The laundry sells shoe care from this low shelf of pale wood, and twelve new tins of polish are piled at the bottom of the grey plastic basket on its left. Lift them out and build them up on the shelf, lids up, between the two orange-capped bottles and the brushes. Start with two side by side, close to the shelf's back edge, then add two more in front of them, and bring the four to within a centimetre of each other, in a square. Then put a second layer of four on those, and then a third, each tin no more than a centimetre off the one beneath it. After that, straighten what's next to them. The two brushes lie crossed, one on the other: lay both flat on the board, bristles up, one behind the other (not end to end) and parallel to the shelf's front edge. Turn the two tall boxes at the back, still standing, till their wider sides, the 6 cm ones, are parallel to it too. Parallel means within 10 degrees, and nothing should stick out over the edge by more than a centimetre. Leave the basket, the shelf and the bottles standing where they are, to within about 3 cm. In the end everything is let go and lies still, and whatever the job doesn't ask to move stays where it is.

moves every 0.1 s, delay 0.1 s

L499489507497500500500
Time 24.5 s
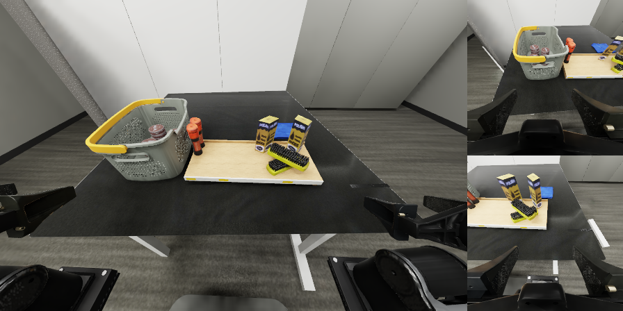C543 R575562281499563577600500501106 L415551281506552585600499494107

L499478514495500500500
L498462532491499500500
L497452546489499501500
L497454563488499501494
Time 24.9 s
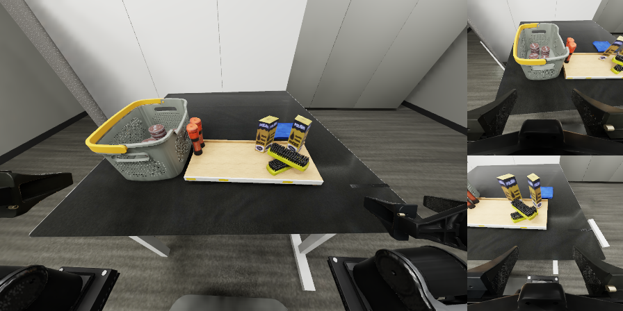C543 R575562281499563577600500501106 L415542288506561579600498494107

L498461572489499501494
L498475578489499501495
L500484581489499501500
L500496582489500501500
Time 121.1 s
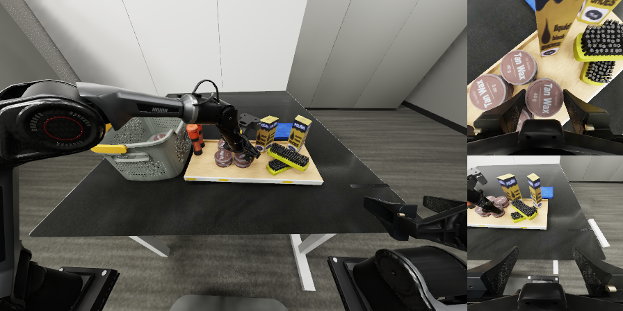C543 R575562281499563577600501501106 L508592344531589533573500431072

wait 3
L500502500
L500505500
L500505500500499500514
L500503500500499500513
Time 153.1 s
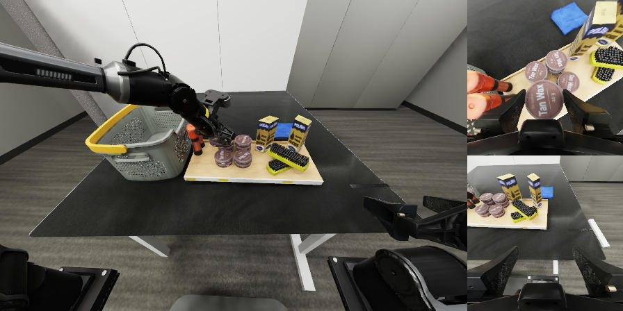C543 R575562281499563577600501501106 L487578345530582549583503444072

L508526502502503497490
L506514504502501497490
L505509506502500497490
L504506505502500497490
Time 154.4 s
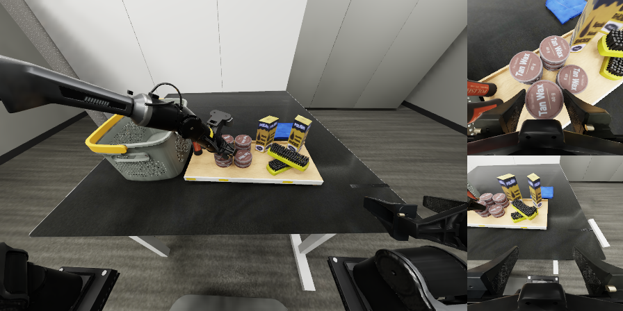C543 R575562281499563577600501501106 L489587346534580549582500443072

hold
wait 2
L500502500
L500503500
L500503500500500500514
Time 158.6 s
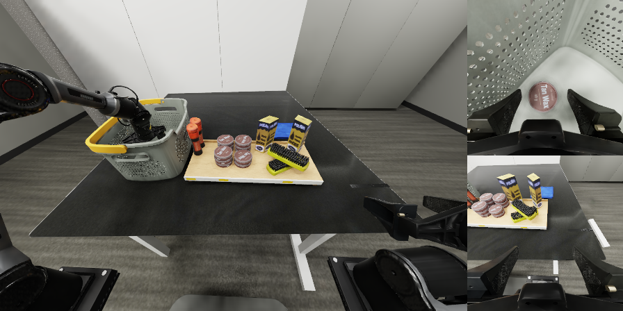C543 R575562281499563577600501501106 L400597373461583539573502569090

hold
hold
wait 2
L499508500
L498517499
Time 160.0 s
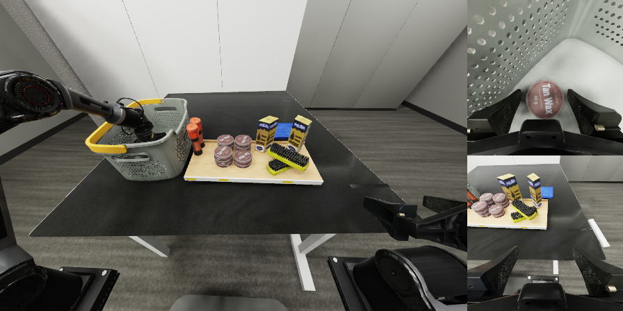C543 R575562281499563577600501501106 L399606372460583540573502569090

L500503499
L500503499
L500502500
hold
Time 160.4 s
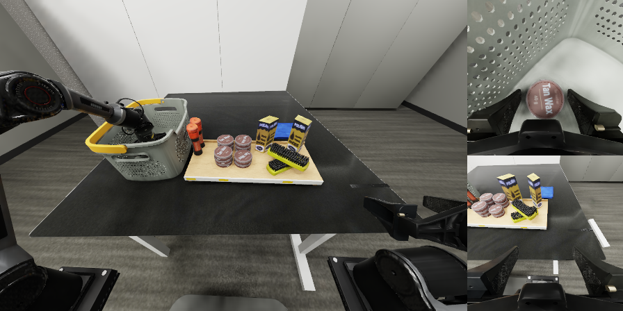C543 R575562281499563577600501501106 L399606372460583539573502569090

hold
hold
hold
L500499500499500500460
L500500500499500500460
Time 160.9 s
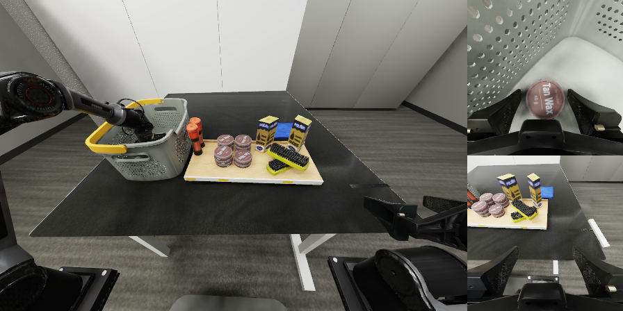C543 R575562281499563577600501501106 L399606372460583539573503569077

L500499500500500500460
L501499501500499500460
L501499501500499499460
L500499501500499500460
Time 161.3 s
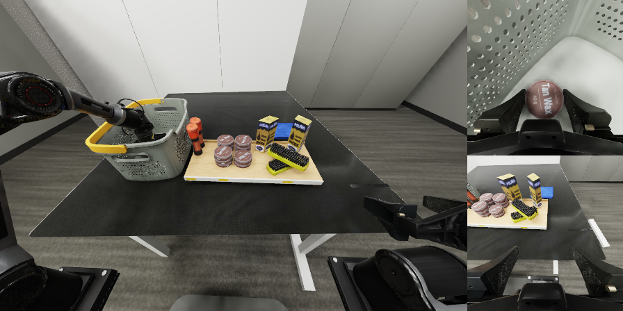C543 R575562281499563577600501501106 L399606372460583539573503568072

L499485500
L499471500
L499446500
L500424502
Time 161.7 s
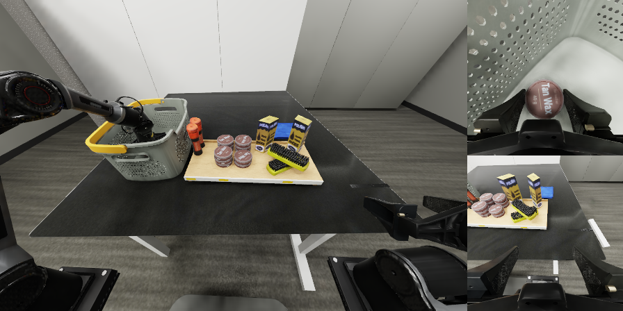C543 R575562281499563577600501501106 L399604371460584537572504569072

L504411502502506500490
L507408500502511499490
L522415495501519499490
L535421492501524500490
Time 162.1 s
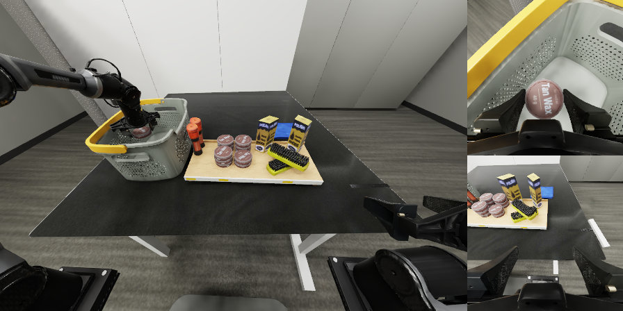C543 R575562281499563577600501501106 L401575372464584541578503562072

L554438487501528500490
L570452484501530500490
L581471482501530500490
L584483480501529499490
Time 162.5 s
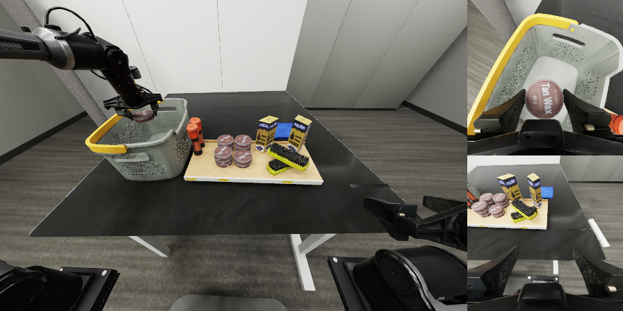C543 R575562281499563577600501501106 L420559368479584550594503535072

L584491479501528499490
L583495479501528499490
L584494480502529499490
L585493480503529499490
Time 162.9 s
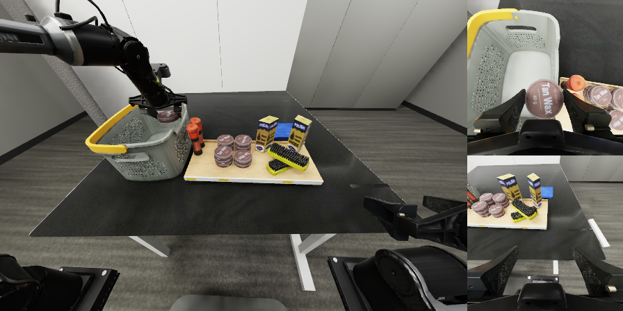C543 R575562281499563577600501501106 L447558360495585552600503504072

L585493480503529498490
L586493481503528498490
L587495482503526498490
L587498482502525498490
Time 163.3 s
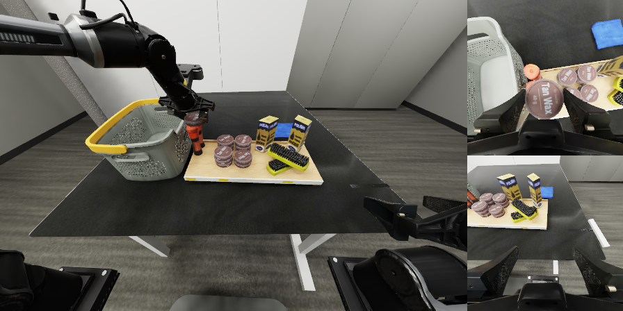C543 R575562281499563577600501501106 L473558353512585552596503474072

L586506481502525498490
L583514481501525498490
L573531482501526498490
L565543485502527498490
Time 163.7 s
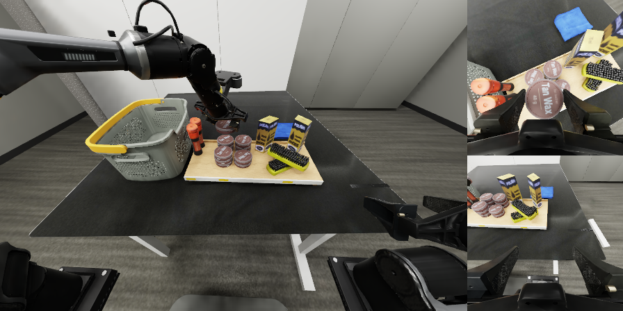C543 R575562281499563577600501501106 L499564347525585545586502448072

L544549491502522497490
L526551495502515498490
L512540498501508498490
L505527501502503498490
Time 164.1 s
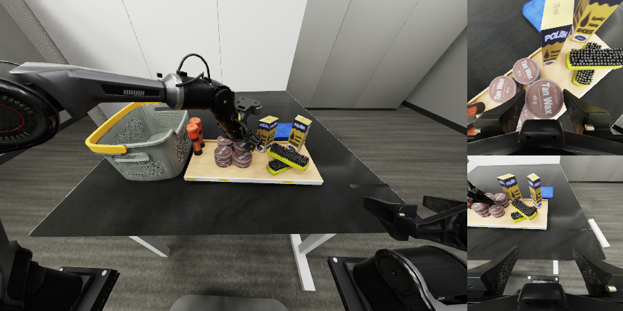C543 R575562281499563577600501501106 L508582343534586539573502432072

L502515503502501497490
L501509505502500497490
L501506505502500498490
L501505504
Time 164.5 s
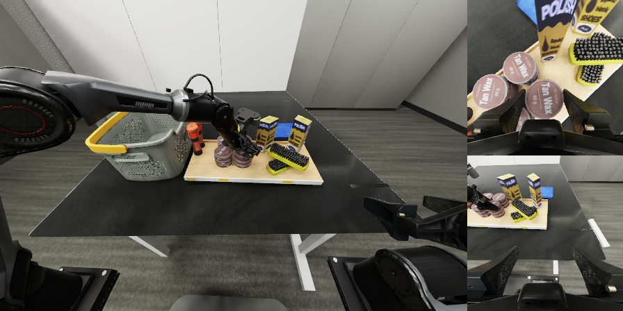C543 R575562281499563577600501501106 L508587344535585539573501432072

L501502502
hold
L502498501
L502498501
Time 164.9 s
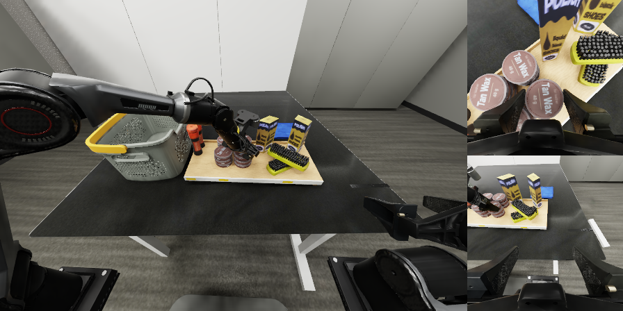C543 R575562281499563577600501501106 L508588344535585539573501432072

L502498501
L501498501
L501498501
L501498500
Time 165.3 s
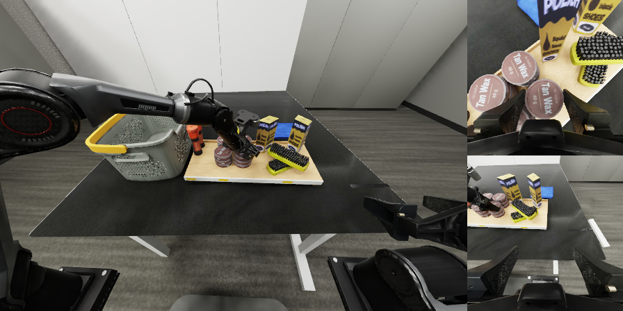C543 R575562281499563577600501501106 L508588345536584540573501432072

L500498500
hold
hold
hold
L500498500
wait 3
L500500500
L500501500
L500501500500500499514
L500501500500500499513
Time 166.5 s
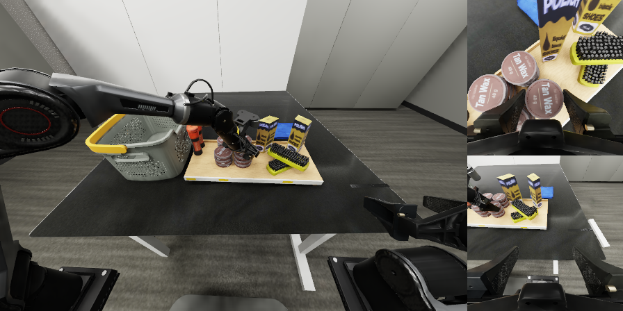C543 R575562281499563577600501501106 L508588345536584540573501432072

L500500501500500500511
hold
L500503500
L500503499
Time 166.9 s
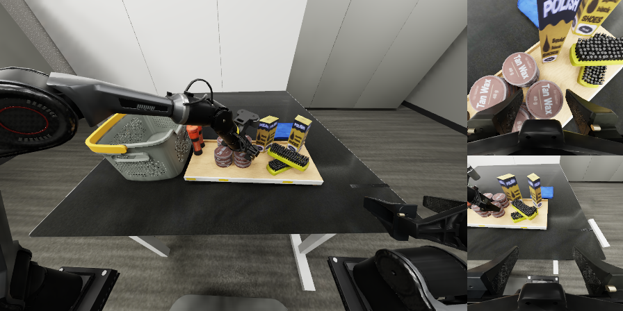C543 R575562281499563577600501501106 L508588345537584541573501432083

R497496505496496497500 L499489499
R495492510493493495500 L499475499
R490486523487486491493 L494451497500498500500
R486482534484481489493 L491432495501496499500
R482485546481477488491 L477426488501493498500
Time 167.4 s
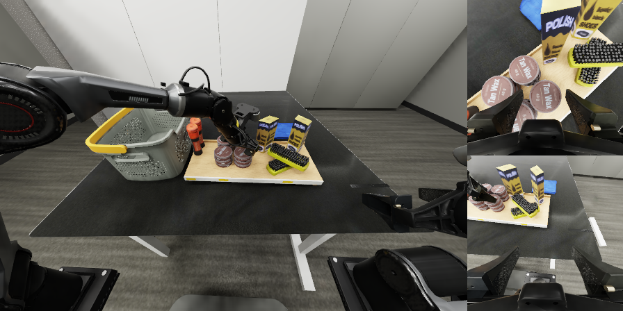C543 R574560285498572569599495509102 L507580345535584540574501432083

R480490553481475489495 L466429481501490498500
R477502559480473490492 L451445473502489499500
R476511563480473491494 L439461467502488501500
R475523564481473493492 L431479463501488501500
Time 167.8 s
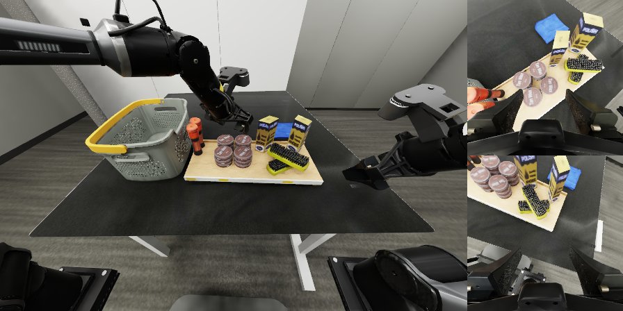C543 R568559304491589545591489541090 L494554337534581547581500442083

R475532563482474495495 L428489463501489501500
R475541557483475497494 L426496463501489501500
R476546552484477498500 L427499465502490500500
R480541539488482499495 L427500465503490500500
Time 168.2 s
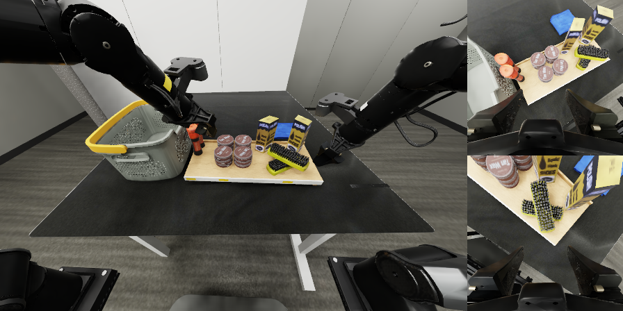C543 R561572323486597519576498565083 L470550324528582551588500452083

R484534529492486499500 L428500465503491500500
R490519516496491500500 L430500466502493500500
R494508508498495500500 L430501466502494501500
R496501503 L443504470500496501500
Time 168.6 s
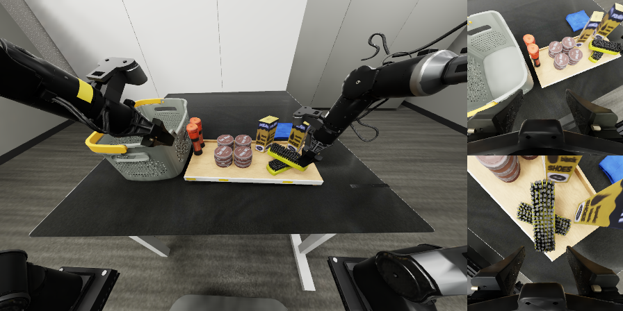C543 R558581330486598510568502573080 L446548313524579557592501461083

R496499501 L457507474499497501500
R497500500 L477507484
R497500500 L490506491
R498500500 L497505496
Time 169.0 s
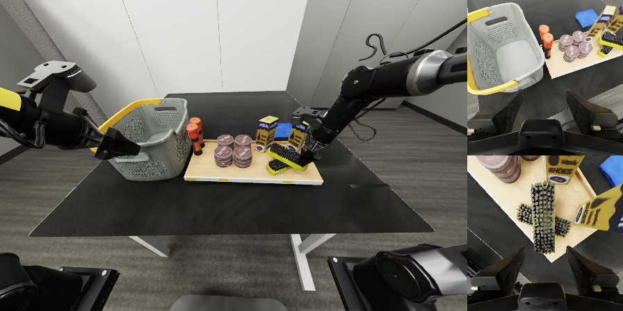C543 R557581330486598510568502574080 L435549307522578558593501463083

L499504498
L500504498
L500504498
L499504499
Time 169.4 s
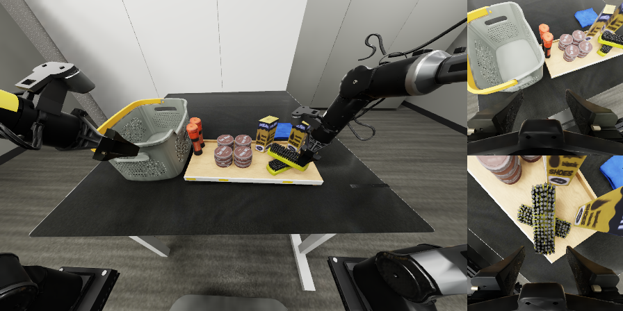C543 R557581331485598510567502574080 L435549307522578558593501463083

L499503499
hold
hold
hold
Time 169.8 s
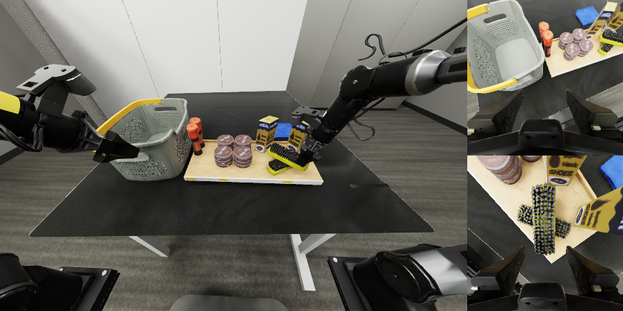C543 R557581331485598510567502574080 L435549307522579557593501463083

hold
R498509500
R496518501501499501500
R497525500
R499527501
R500522501
R500516502
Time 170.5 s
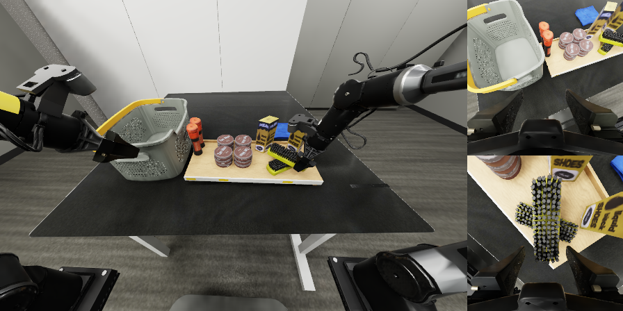C543 R556588330484598510566503575080 L435550307522579557593501463083

R501509502
R501505501
R501503500
R501503500
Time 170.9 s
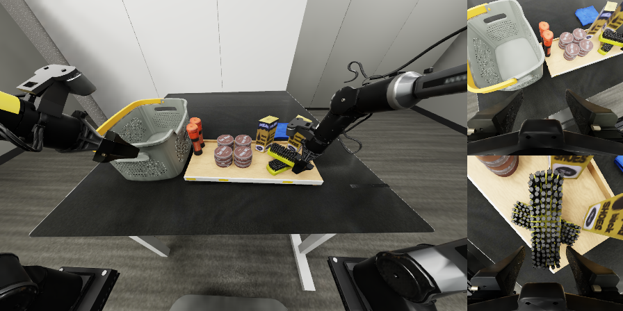C543 R555590331484598510566503575080 L435550307522579557593501463083

R501502500
R501502500
R501502500
hold
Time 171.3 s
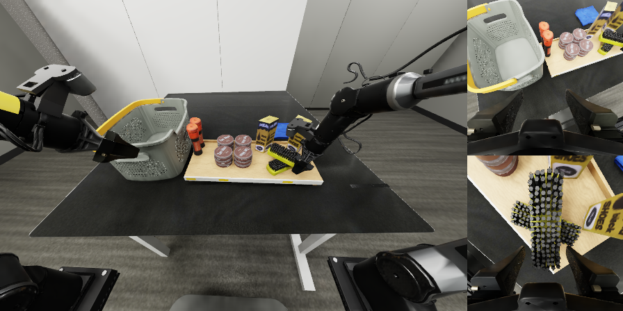C543 R555590331484598510566503575080 L435550307522579557593501463083

hold
hold
hold
R501500500499500500460
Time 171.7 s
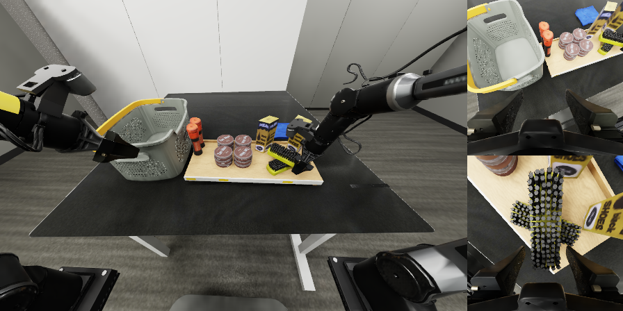C543 R556591331484598511566502575080 L435550307522579557593501463083

R500500500499500500460
R500500500500500500460
R500499500500500500461
R500499500500500500461
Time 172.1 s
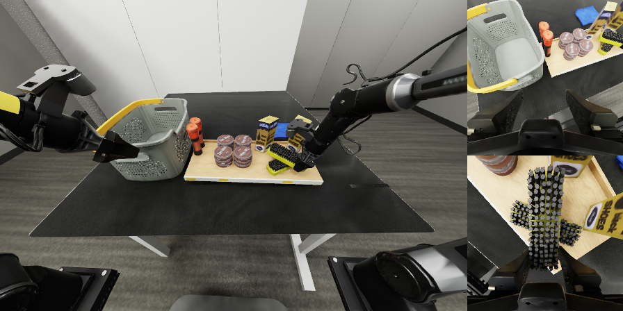C543 R555591330484598510566503575050 L435550307522579557593501463083

R500499500500500500461
R500488497500498500490
R499476495500497500490
R495477472500489500490
R491482450501481500490
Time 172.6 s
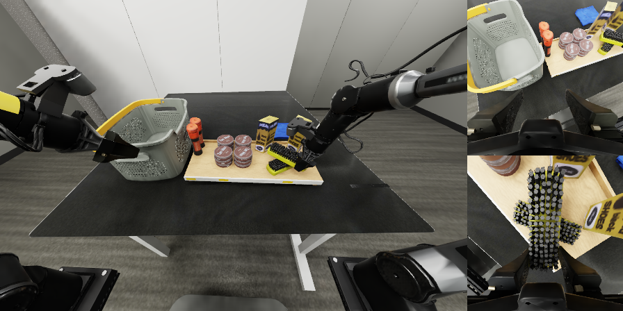C543 R555587328484598509564504577050 L435550307522579557593501463083

R488497438501471499490
R488510436500465500490
R490528450501463500490
R492541463501463501490
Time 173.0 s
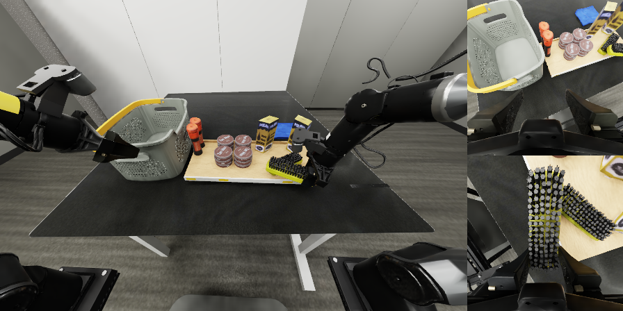C543 R552589308482598501534505594050 L435550307522579557593501463083

R494545482503472501490
R496545495503480501490
R498536501503489501490
R499527503502495501490
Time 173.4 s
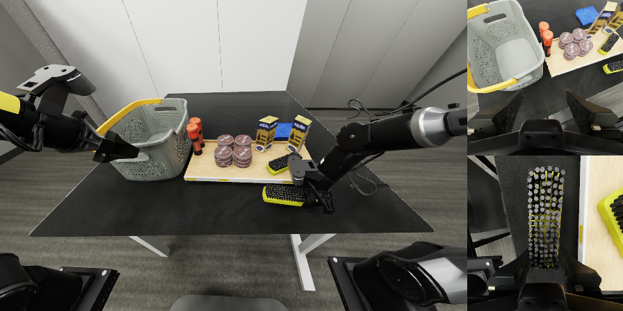C543 R551602303481598497510505599050 L435550307522579557593501463083

R499518502
R500514502
R500509500
R501505500
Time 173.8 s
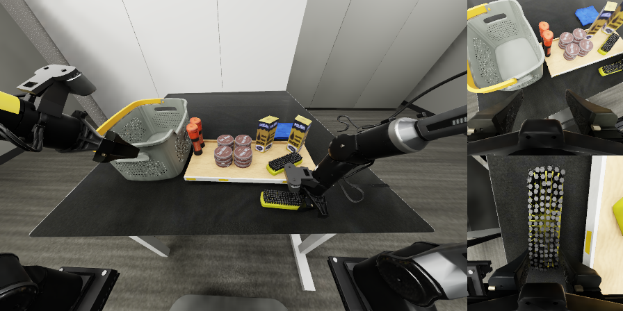C543 R550608303480598498506504600049 L435550307522579557593501463083

R501502500
R501501499
R501501499
R501502499
hold
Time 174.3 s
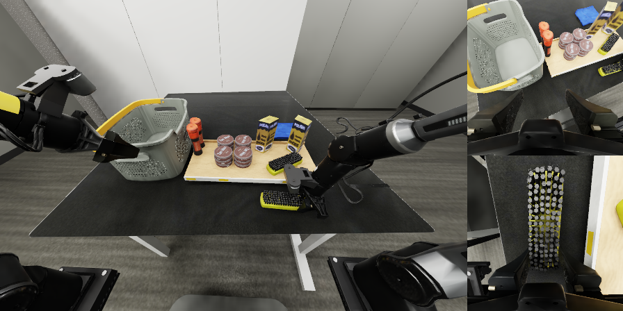C543 R550609303480598498506503600050 L435550307522579557593501463083

hold
hold
hold
hold
R500500500500500500514
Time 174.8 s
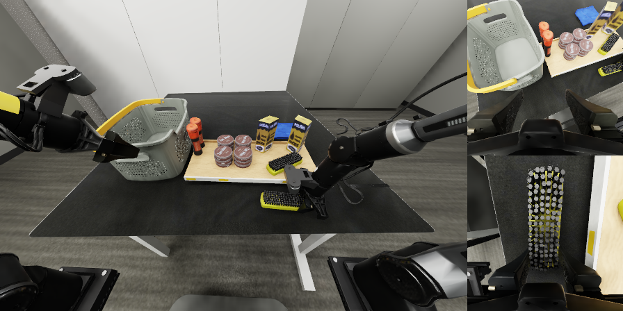C543 R550609303480598498507503600050 L435550307522579557593501463083

R500500500500500500512
R500500500500500500510
hold
hold
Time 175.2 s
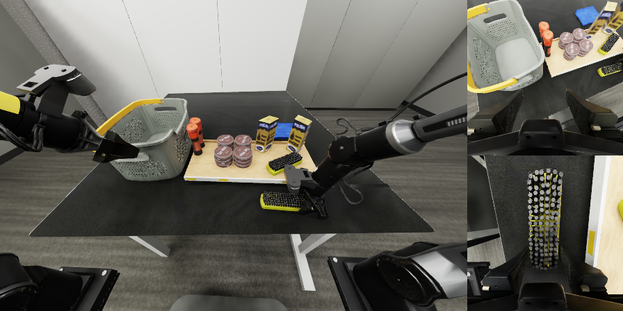C543 R550609303480598498507503600060 L435550307522579557593501463083

hold
R500485500
R500471500500499499500
R501449509501491496500
R502434517501483493500
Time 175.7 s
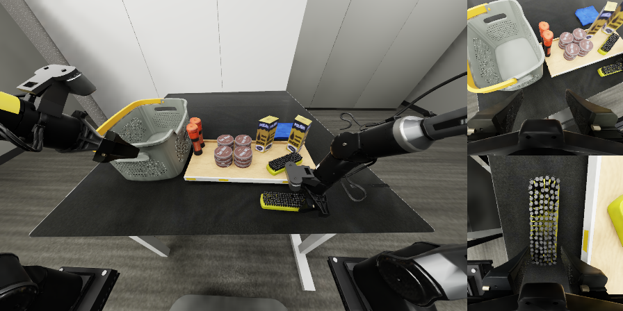C543 R550604304480598498506503600060 L435550307522579557593501463083

R503443539501474489510
R504459557501470487510
R505480571502470487513
R505493575502471488508
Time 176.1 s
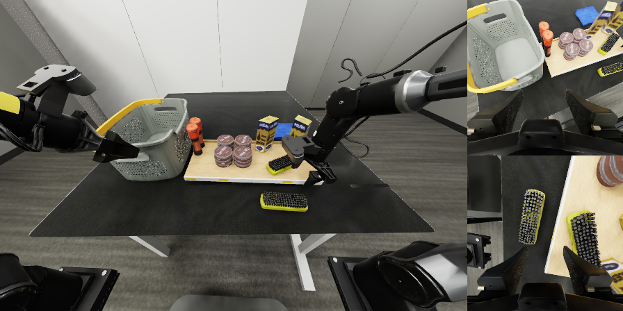C543 R551587323491600497477501597073 L435550307522579557593501463083

R505500562501478490507
R505503550501483492500
R505502527500491495500
R504500512500495497500
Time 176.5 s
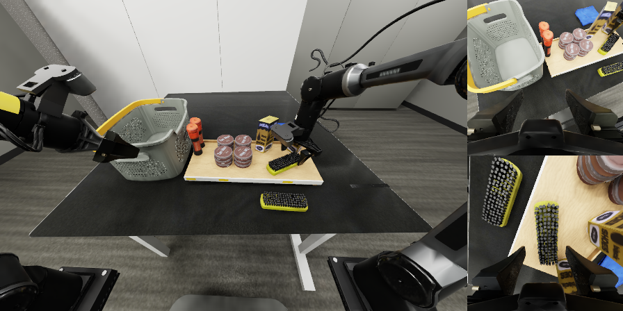C543 R551589341500600498457502590079 L435550307522579557593501463083

R503498502
R503497500
R502497500
R502497500
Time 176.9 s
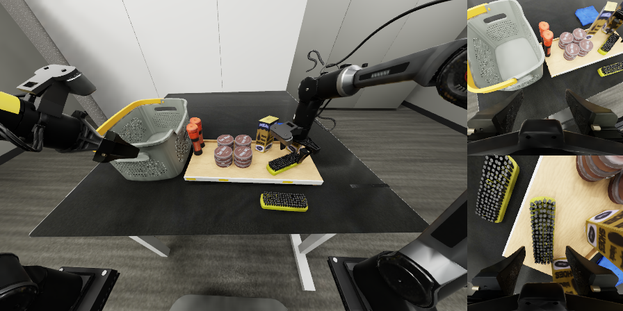C543 R551589342500600498456502590079 L435550307522579557593501463083

R502497500
R501498500
hold
hold
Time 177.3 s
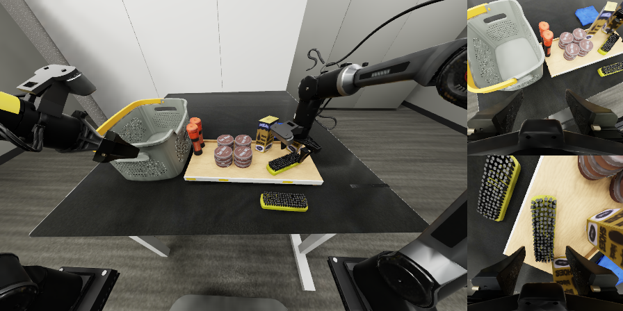C543 R552589342501600497455503589079 L435550307522579557593501463083

hold
R502511500
R505522499
R504528499
R503530501
R501523501
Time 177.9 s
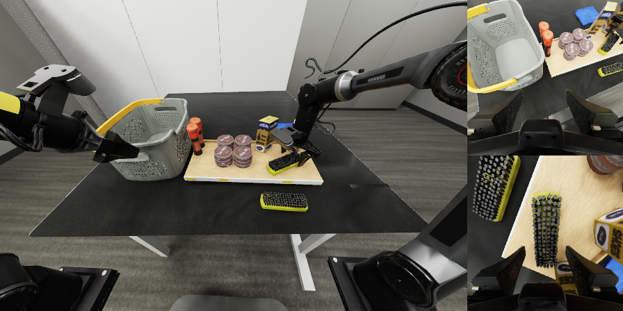C543 R553595341502600497455504589079 L435550307522579557593501463083

R500517501
R500511501
R500507501
R501505500
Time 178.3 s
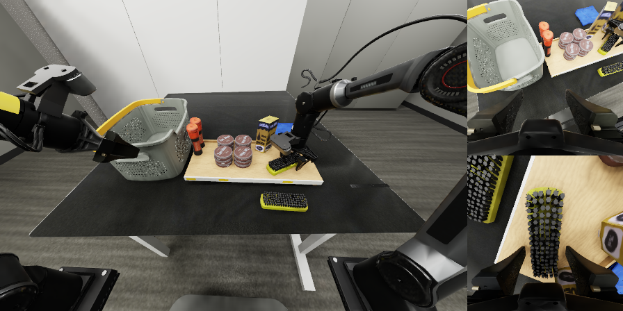C543 R553599341501600497455503589079 L435550307522579557593501463083

R501504500
R501504499
R501503500
R500502500
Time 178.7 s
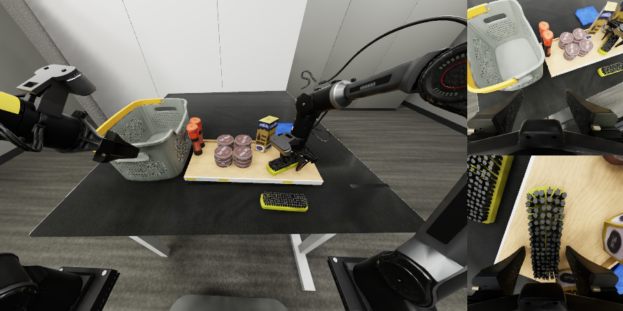C543 R553599341501600497455503589079 L435550307522579557593501463083

hold
hold
hold
hold
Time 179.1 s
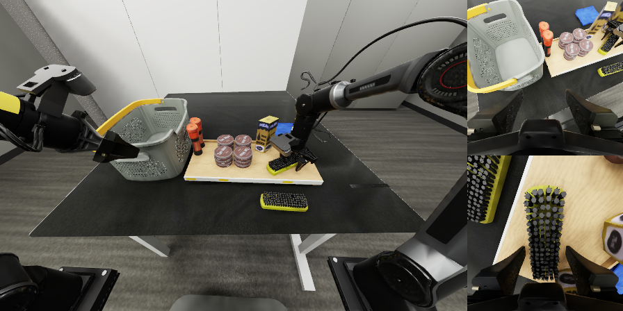C543 R553600341501600498455503589079 L435550307522579557593501463083

R500500500500501500460
R500500500500501500460
R500500500500501500460
R500500500500501500461
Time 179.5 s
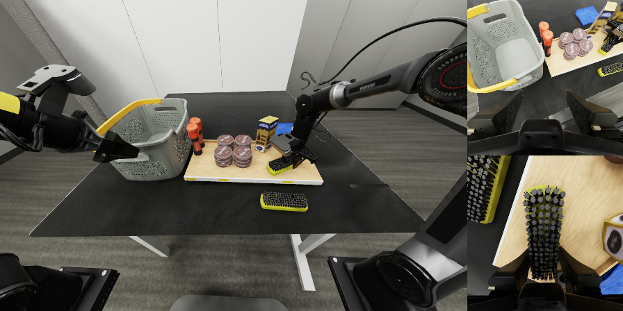C543 R553600341501600498455503589049 L435550307522579557593501463083

R500500500500500500461
R500500500500500500461
R500488500500502500490
R500475500501504501490
R498467501505515502490
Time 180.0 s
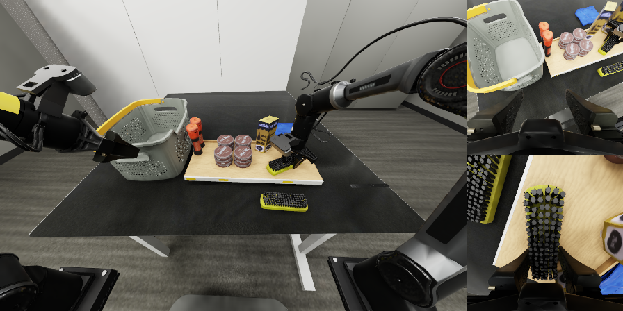C543 R553599341502600497456504590049 L435550307522579557593501463083

R495462503510525504490
R485472506514532504490
R476485507515534504490
R476499508513529503490
